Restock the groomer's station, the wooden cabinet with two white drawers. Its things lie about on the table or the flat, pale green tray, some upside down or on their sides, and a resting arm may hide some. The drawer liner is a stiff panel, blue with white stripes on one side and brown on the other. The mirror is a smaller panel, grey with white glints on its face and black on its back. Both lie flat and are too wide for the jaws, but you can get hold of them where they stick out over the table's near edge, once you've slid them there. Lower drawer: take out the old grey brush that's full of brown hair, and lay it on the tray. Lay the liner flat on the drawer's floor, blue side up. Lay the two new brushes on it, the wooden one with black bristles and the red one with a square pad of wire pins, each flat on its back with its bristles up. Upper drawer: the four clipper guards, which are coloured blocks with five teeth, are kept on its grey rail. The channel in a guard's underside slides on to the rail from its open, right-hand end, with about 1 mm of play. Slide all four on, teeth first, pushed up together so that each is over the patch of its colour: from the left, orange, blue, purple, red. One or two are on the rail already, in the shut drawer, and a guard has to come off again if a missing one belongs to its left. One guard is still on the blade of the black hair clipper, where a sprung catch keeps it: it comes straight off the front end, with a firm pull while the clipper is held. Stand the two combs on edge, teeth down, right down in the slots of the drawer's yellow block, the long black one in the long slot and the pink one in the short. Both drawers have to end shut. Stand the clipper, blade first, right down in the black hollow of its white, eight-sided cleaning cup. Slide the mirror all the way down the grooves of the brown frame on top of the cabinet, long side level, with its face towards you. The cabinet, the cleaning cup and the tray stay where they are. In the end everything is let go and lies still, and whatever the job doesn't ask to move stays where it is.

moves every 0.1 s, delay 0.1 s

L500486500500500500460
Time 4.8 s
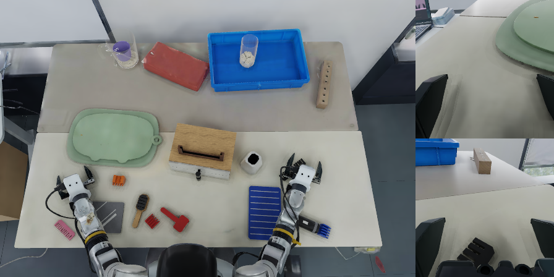C569 R578763334536516592593495464082e542745251 L378766321451528583587519545082e425742247

L500471500500500500460
L510462501501504500460
L520453505504507500476
L531462505505511500488
L538471503504513500500
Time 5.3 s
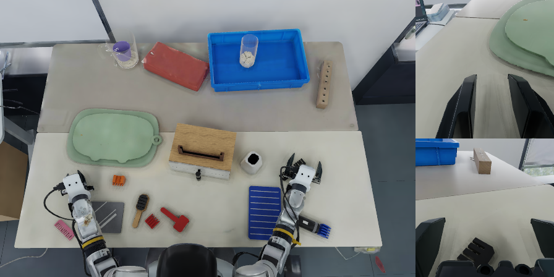C569 R578763334536516592593495464082e542745251 L383760319455534583590519540026e424742241

L542477503504515499500
L546480503503516499500
L546481503503516498500
L547482502503516498500
L531484503503511499500
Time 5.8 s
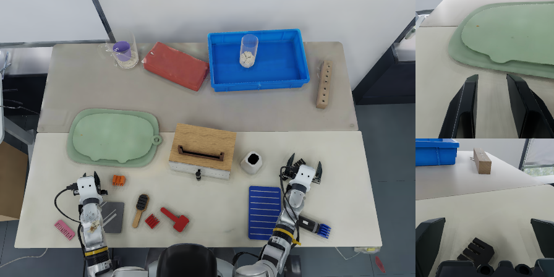C569 R578763334536516592593495464082e542745251 L400756317474537589596517521025e424742234

L532484502503511499500
L535484500502512499500
L543483499502515499500
L530484501503510500500
L531485500503511500500
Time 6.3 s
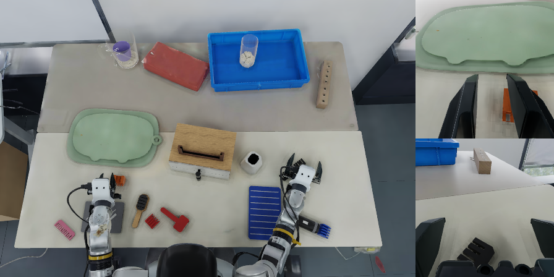C569 R578763334536516592593495464082e542745251 L414754316490540591599514504025e424742230

L535485499502512499500
L543485498501515499500
L530486500502511499500
L531486499502511499500
L535486499502512499500
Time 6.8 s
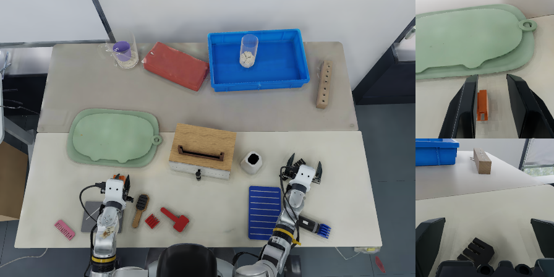C569 R578763334536516592593495464082e542745251 L428753315505542591599512488025e424742230

L543485498501515498500
L545485498501516498500
L546485497501516498500
L544487497501516498500
L544487497501516498500
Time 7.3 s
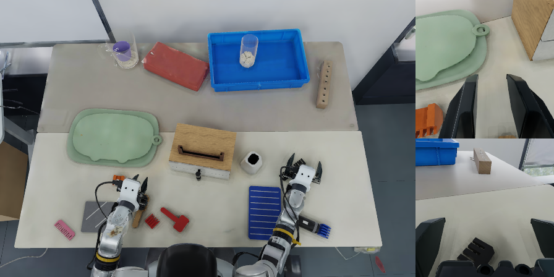C569 R578763334536516592593495464082e542745251 L443751313523545586595509470025e424742232

L544487497501516498500
L542487497502516497500
L542489496501516497500
L541489496501516497500
L539489496501515497500
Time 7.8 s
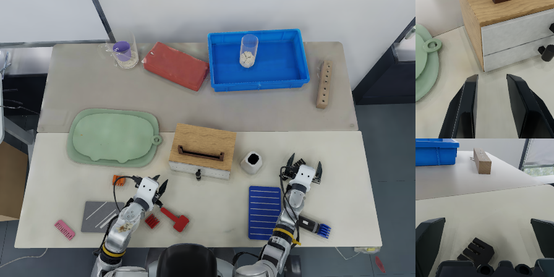C569 R578763334536516592593495464082e542745251 L461748311544546577585505448024e424742239

L528490497502510497500
L523490498502509497500
L521490499502508497500e499497512
L521489500503508497500
L518491500503507497500
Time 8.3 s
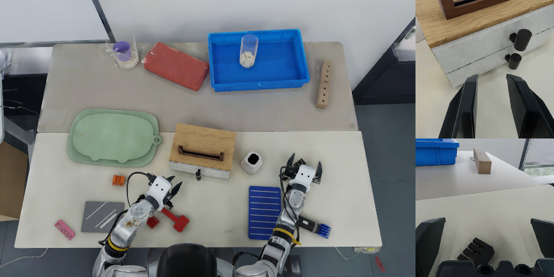C569 R578763334536516592593495464082e542745251 L472748310556547568577502436024e425742245

L515489501503505497500
L513489501503505498500
L512489501503504498500
L512490501503504498500
L512490502503504497500
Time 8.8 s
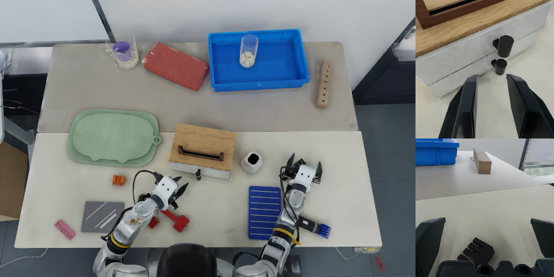C569 R578763334536516592593495464082e542745251 L477747309560547565573501431024e426742248

L510490502503504497500
L506490502503502498500
L505489503504501498500
L504489503504501498500
L504488503504501497500
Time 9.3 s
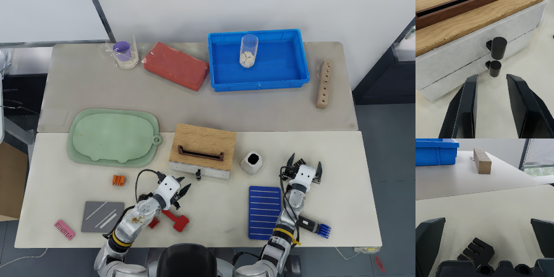C569 R578763334536516592593495464082e542745251 L479748309562547562571500429024e426742249

L503488503504501498500
L502490503503501498500
L501493502
L500497501
hold
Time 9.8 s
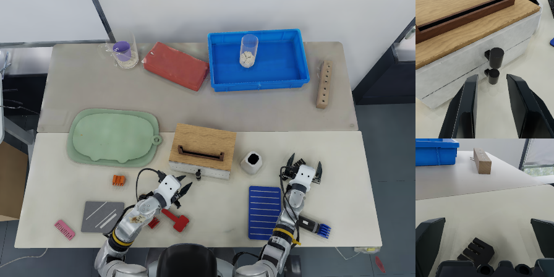C569 R578763334536516592593495464082e542745251 L480745309564544563570501429024e427741250

hold
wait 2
L507501504
L514502508501500499500
L517505509
L510506506
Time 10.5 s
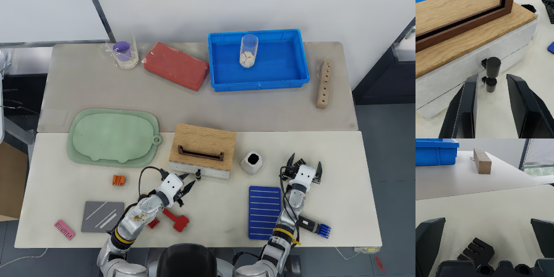C569 R578763334536516592593495464082e542745251 L483744311565542563569500428024e428742252

L508505506
L507505507
L508505507
L507505506
L507505506
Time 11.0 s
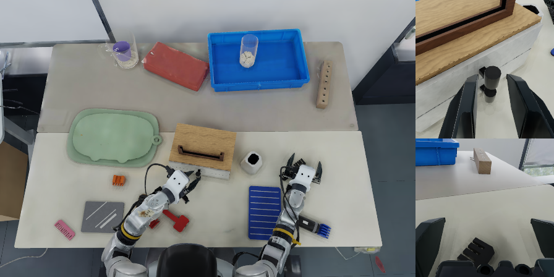C569 R578763334536516592593495464082e542745251 L486746313565543563570500428024e431742254

L507504506
L507504505
L505502503
L503502502
L502500501
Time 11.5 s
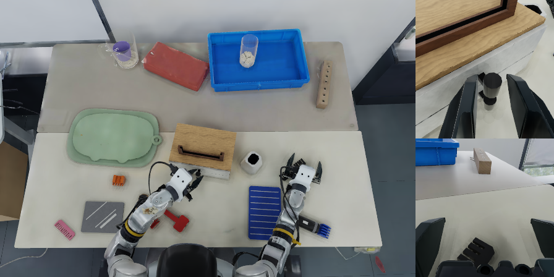C569 R578763334536516592593495464082e542745251 L488748315565543563570500428024e433743255

L502500501
hold
hold
hold
L500500498501501500487
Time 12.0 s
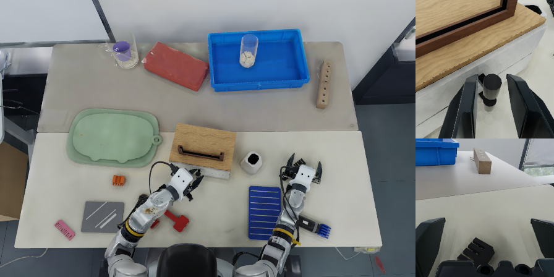C569 R578763334536516592593495464082e542745251 L489748315565543563570500428024e432742255

L499500495501502500487
L498500481500509500492
L497500467500515500495
L495500458500520500495
L496500455499521499495
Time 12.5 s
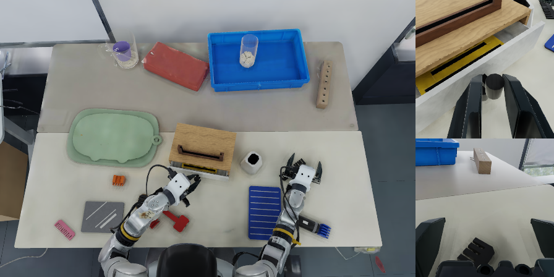C569 R578763334536516592593495464082e542745251 L487748310570543558562503422017e428741252

L498500465498517499505
L498499468498515499500
L498499468498514499500
L498499468498514498500
L500499475499512498500
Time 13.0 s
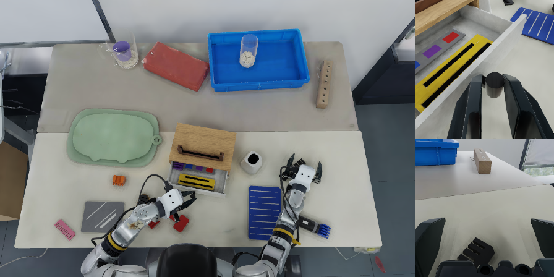C569 R578763334536516592593495464082e542745251 L485748296581543541543503410017e419737245

L500499479499510499500
L500499481499509499500
L499499483499508499500
L499499486499507499500
L499499487499506499500
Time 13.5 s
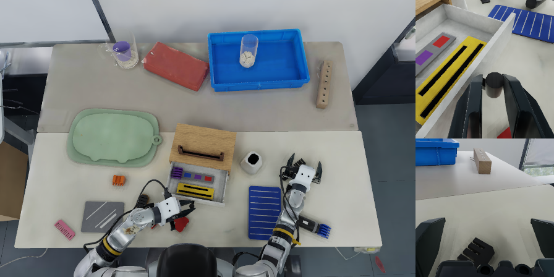C569 R578763334536516592593495464082e542745251 L484748290585543530532502405016e416735242

L499499487499505500500
L499499487500505500500
L499499489500505500500
L500499492500504499500
L500499494
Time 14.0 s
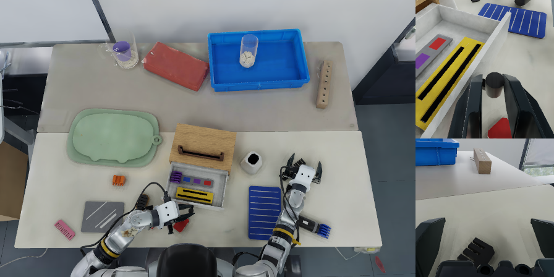C569 R578763334536516592593495464082e542745251 L484748286587543525527502404016e415733240

L500499495e497496499
L500499496
L500499497
L501500498
L501500498
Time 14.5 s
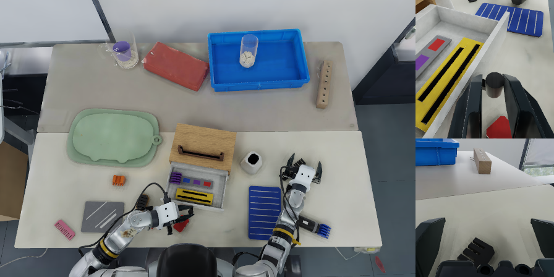C569 R578763334536516592593495464082e542745251 L484748286587543524526503403016e414733240

L501500498
hold
hold
hold
hold
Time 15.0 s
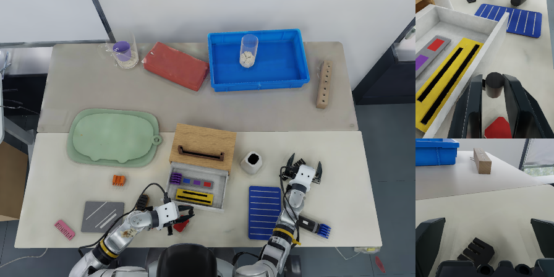C569 R578763334536516592593495464082e542745251 L484748285587543524525502403016e414732240

R500486500500500500462 L499498499500500500514
R500471500500500500462 L499497499500500500507
R493465498499497500476 L494490500
R487467497498494500494 L488483502
R475477493495489500500 L476481503500496500500
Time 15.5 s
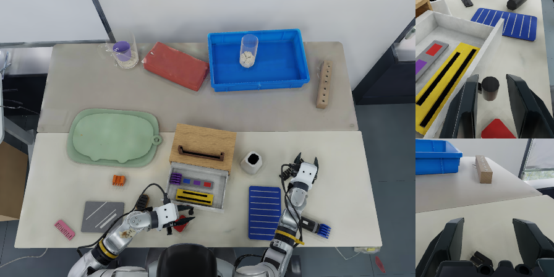C569 R577755333534517593594494467045e543745248 L484745284588541522524502403024e413731239

R466484492493484500500 L466482506501494499500
R472492494494487500500 L471487507502495499500
R474492494495488500500 L469488511505493498500
R473494493495488500500 L463492511504491497500
R472493492494487500500 L458494511504490497500e497488475
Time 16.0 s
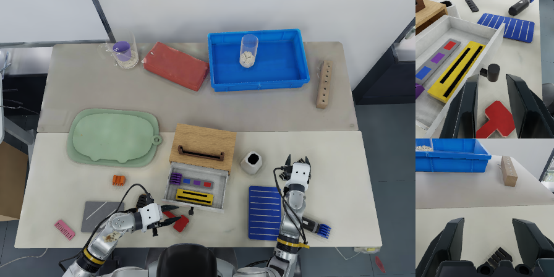C569 R566750331519523595598491483045e546744243 L474740283589539525527501404024e410726233

R471492492494486500500 L456495512505489497500e500491477
R470493491494486499500 L455497511505487496500
R472494491494487499500 L458499510504487496500
R470493490494487499500 L457501509503486497500
R469492489494486499500 L455503508503484497500
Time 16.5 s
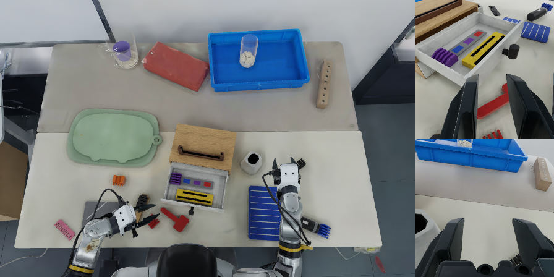C569 R552746327497532595599488507045e550742240 L456739285586530540542501409024e411723221

R472493490494487499500 L459504506502485497500
R471491489494487498500 L473503505502490499500
R467489489493486497500 L486502504500495501500
R472490490495488498500 L492502503499497501500
R471491490494488497500 L493502502499497501500
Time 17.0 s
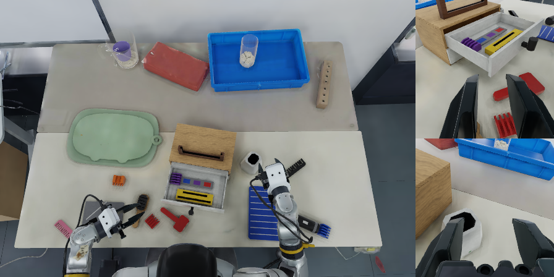C569 R538741322479540589595486529045e554738242 L446739286582525551553501415024e413725217

R469490489494487496500 L494502502499497501500
R471490490494488496500 L494501503499497501500
R471492490493489496500 L495501502
R469491490492489495500 L497502501
R470491491493490494500
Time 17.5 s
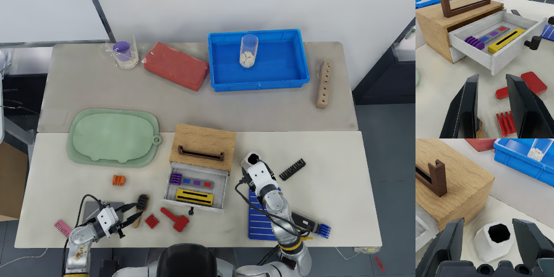C569 R523735318464547581586483548045e555733251 L444740287581526553554501416024e413725217

R469495490491491493500
R467497491490491492500e500469530
R466498490489490492500
R464502490488490493500
R461502492488490492500
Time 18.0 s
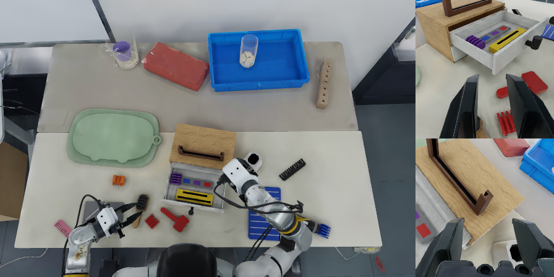C569 R510730316460557572575476561045e554723265 L444740287581526553555501416024e413724217

R467503493489492493500
R467508494487492491500e485466521
R465508497487492490500e478465522
R473507499489494492500
R475512499488494492500
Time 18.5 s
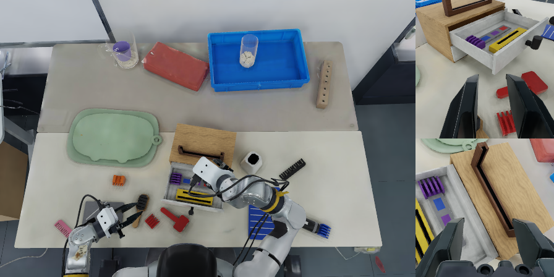C569 R492729313460572556559474577045e545707277 L444740287581526553555501416024e413724217

R472512500487493491500
R469512501487491489500e461479516
R475515504487492487500e462478511
R479517505487492487500
R479518505487492489500
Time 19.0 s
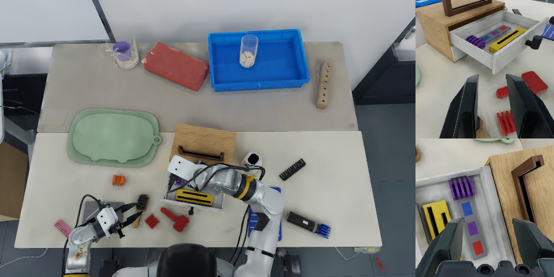C569 R479736310466588533541482590045e531699283 L444740287581526553555501416024e413724217

R490511508493497493500
R491510507494496494500
R489509504493495495500e478483497
R487508505494494495500e474484496
R493505507496498497500
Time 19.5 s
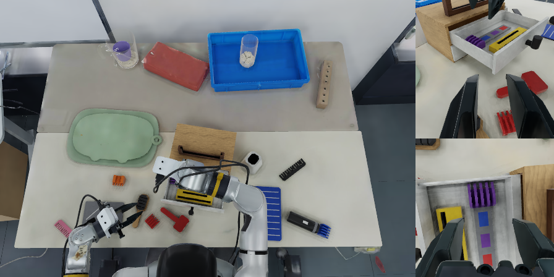C569 R473742309475596516527491596045e519693284 L444740287581526553555501416024e413724217

R494505505496498498500
R494501506497499498500
R492501506497498498500
R493500506498498498500
R494500507498499499500
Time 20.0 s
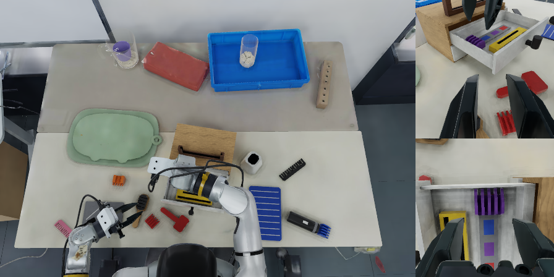C569 R471746308480598506521498598045e511692283 L444740287581526553555501416024e413724217

R494500507498499499500
R495499507
R497496507
R499494507
R498495506
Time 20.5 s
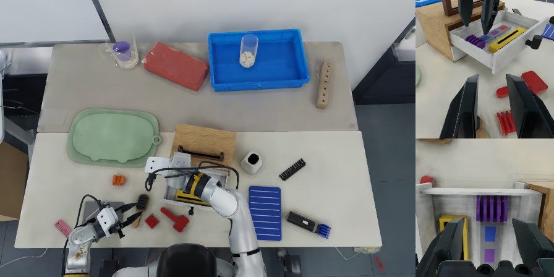C569 R469748308482598501518502598045e507693282 L444740287581526553555501416024e413724217

R498495506
R498494506
R498495504
R498497502
R499498501
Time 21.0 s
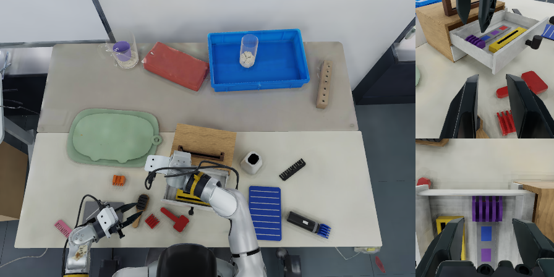C569 R469747310482598503519501598045e507692282 L444740287581526553555501416024e413724217

hold
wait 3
R500508500500499499500
R500514499
R500518499
R501513500
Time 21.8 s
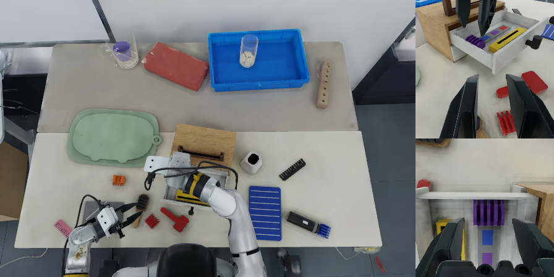C569 R468749309482598502518501598045e507693282 L444740287581526553555501416024e413724217

R500511499
R500510499
R500511499500499499500
R500510499
R500511500
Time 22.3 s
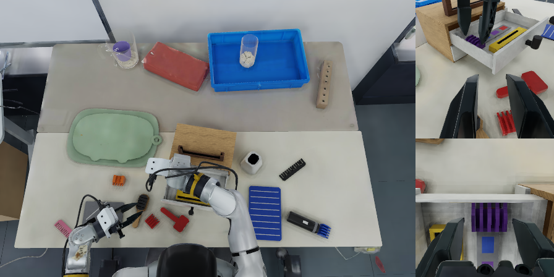C569 R468753309482598503518501598045e507696283 L444740287581526553555501416024e413724217

R502511501
R501509500
R501505500
R501503500
R501503499
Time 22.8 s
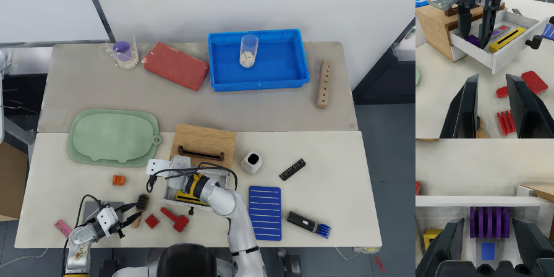C569 R468756309482598503518500598045e506698283 L444740287581526553555501416024e413724217

R501503499
R501503499
R501502499
hold
hold
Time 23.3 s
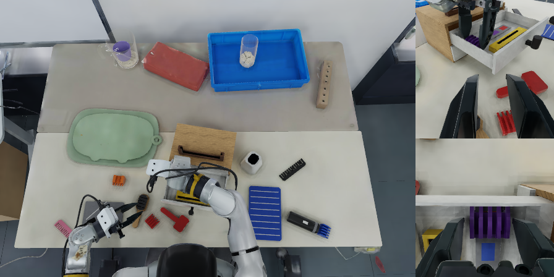C569 R469756309483598503518500598045e506698283 L444740287581526553555501416024e413724217

hold
R500500500500500500460
R500500500500500500460
R499500499499500500465
R499500499499500500465
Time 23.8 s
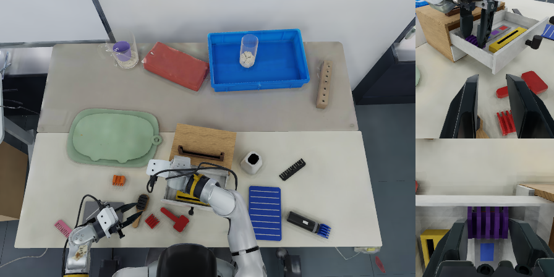C569 R469756310483598504518499598036e506698283 L444740287581526553555501416024e413724217

R500500499499500500465
hold
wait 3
R503500499
R506499499
R507499499
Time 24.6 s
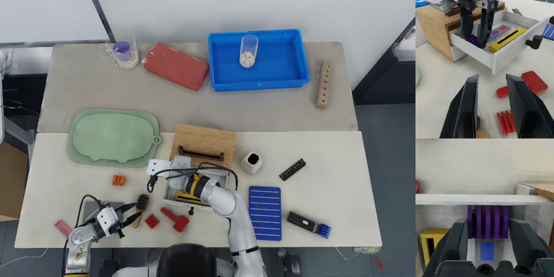C569 R469756310483598503518500598036e507698283 L444740287581526553555501416024e413724217

R507500499
R507500498
R507499498
R506499498
R506499498
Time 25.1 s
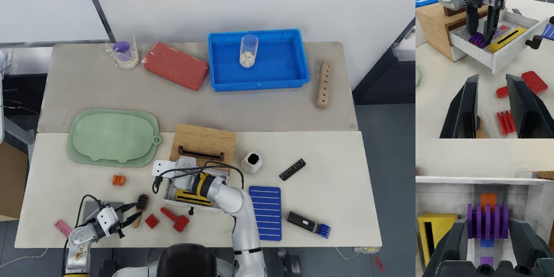C569 R473756309484599502517500599036e511697284 L444740287581526553555501416024e413724217

R506499499
R506499498
R506499499
R506499498
R506499498
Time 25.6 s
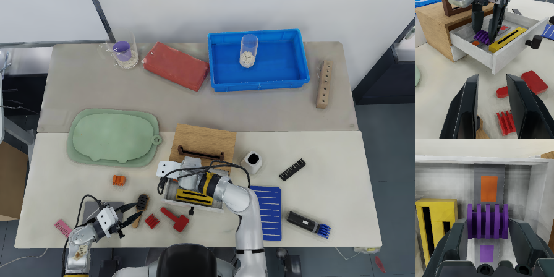C569 R477756308484599502517500599036e515697284 L444740287581526553555501416024e413724217

R506499498
R505499498
R506499499
R506499499
R506499498
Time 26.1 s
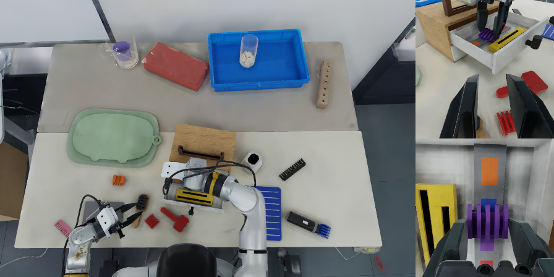C569 R480756308484599502517500599036e519697285 L444740287581526553555501416024e413724217

R506499498
R506499498
R506499499
R506499498
R506499499
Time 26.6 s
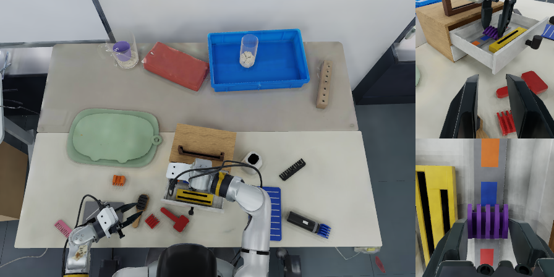C569 R484756307484599502517500598036e523696284 L444740287581526553555501416024e413724217

R506499499
R505499499
R506499499
R506499498
R506499498
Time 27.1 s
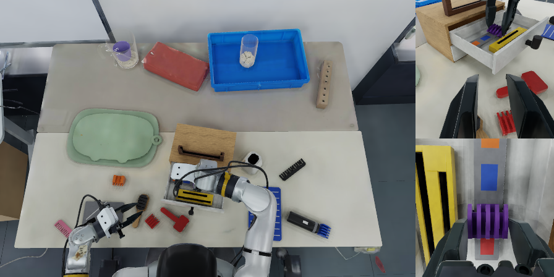C569 R488756306484599502517501598036e526696284 L444740287581526553555501416024e413724217

R506499499
R506499498
R506500499
R506499499
R506499499
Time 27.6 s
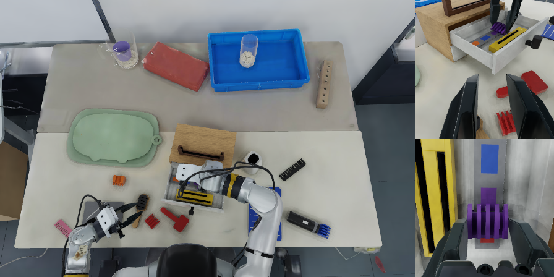C569 R491756306484599502518500598036e530695283 L444740287581526553555501416024e413724217

R507499499
R507499499
R506499499
R506499498
R507499499
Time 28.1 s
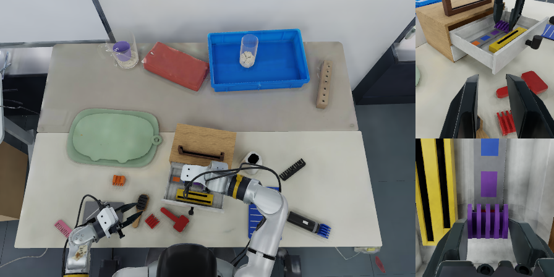C569 R494756305484599502518500598036e533695282 L444740287581526553555501416024e413724217

R508499498
R507499498
R507499498
R507499499
R507499498
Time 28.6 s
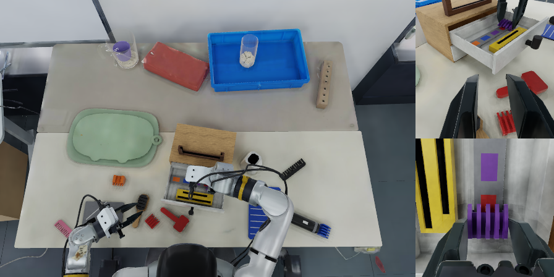C569 R498756304483599503518500598036e536695281 L444740287581526553555501416024e413724217

R507499499
R507499499
R507499499
R507500499
R504500501
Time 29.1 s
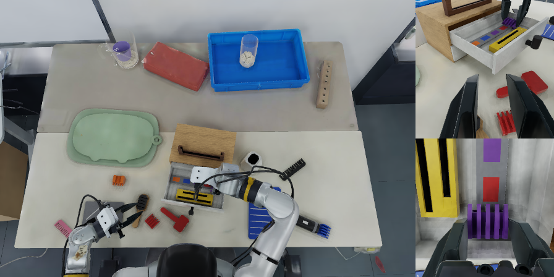C569 R502756303484599501518502598036e539694280 L444740287581526553555501416024e413724217

hold
R499499502
R499499502
R499499502
R499499502
R499499502
R498499501
hold
